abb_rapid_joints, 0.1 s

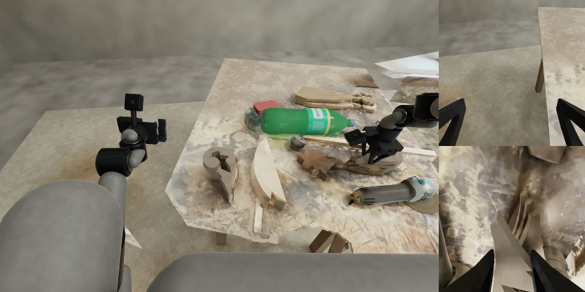R joints 60 156 38 -70 48 -15 -58, 537 -428 70, -3 -1 -100, 100 5 -3, 35. L joints 14 18 13 -127 14 39 -11, 596 281 164, 95 -8 -31, -8 -100 0, 89. Torso joints 707. Base. Camera 62 62 598, 70 0 -71, 1 -100 1
T_ROB_R: MoveAbsJ [59.8,155.6,38.4,-70.1,48.0,-14.9,-58.5], vmax, fine, tool0;
T_ROB_R: g_MoveTo 35.4;
T_ROB_L: MoveAbsJ [14.0,17.5,13.5,-127.4,13.7,38.8,-11.1], vmax, fine, tool0;
T_ROB_L: g_MoveTo 89.3;
Set_torso [707.0];
Set_base [0.0,0.0,0.0];

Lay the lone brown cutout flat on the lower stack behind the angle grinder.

T_ROB_R: MoveAbsJ [59.8,158.5,34.7,-68.9,51.5,-17.1,-56.3], vmax, fine, tool0;
T_ROB_R: g_MoveTo 0.0;
